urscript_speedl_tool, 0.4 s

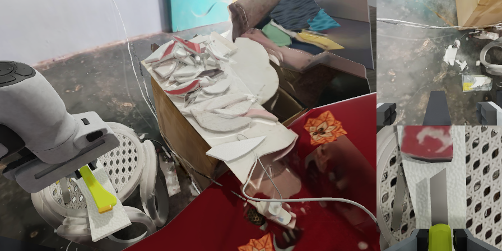R -257 433 211, -2 100 -2, 77 2 64, 24. L -588 181 759, -2 100 -2, 43 -1 -90, 78. Camera 492, 0 78 63, 100 0 0

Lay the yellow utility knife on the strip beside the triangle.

speedl(in_tool([-0.007, -0.008, 0.029, 0.01, -0.01, 0.00]), a=5) # right
rq_move(199) # right
speedl(in_tool([0.000, 0.000, 0.000, 0.00, 0.00, 0.00]), a=5) # left
rq_move(0) # left
